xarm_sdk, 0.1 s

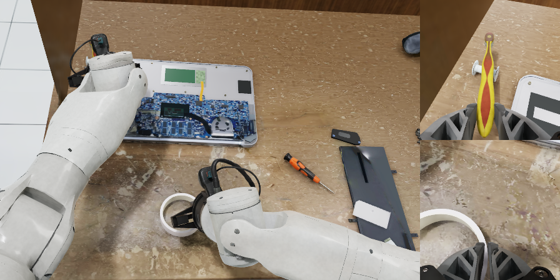R 383 -86 28, 53 13 -84, 25 -97 0, 5. L 705 125 62, 72 20 -67, 27 -96 0, 14. Camera 5 2 850, 55 -12 -83, -7 -99 10
right.set_servo_cartesian([382.8, -85.8, 28.1, 179.7, -32.9, 14.8])
right.set_gripper_position(48)
left.set_servo_cartesian([704.5, 125.4, 62.3, 179.8, -48.0, 15.9])
left.set_gripper_position(142)

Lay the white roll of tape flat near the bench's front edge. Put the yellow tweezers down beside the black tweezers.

right.set_servo_cartesian([382.5, -86.0, 21.1, 179.6, -32.8, 14.9])
right.set_gripper_position(0)
left.set_servo_cartesian([704.4, 125.5, 62.3, 179.8, -48.0, 15.9])
left.set_gripper_position(0)
